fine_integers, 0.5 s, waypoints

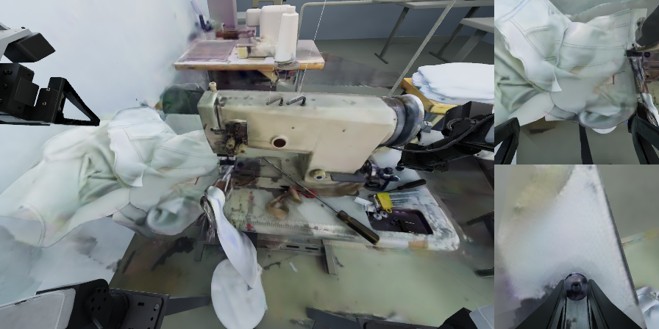R 449 -481 29, 41 -12 -90, -30 -96 -1, 21. L 271 354 322, 49 -1 -87, 0 -100 1, 98. Camera 61 5 476, 62 9 -78, 9 -100 -5
44860,-48107,2913,29772,-4541,6746,2093,27092,35417,32245,30299,-25,8023,9820

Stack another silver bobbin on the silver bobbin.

44629,-48028,2765,29743,-4558,6629,1670,27093,35411,32250,30295,-28,8026,9820
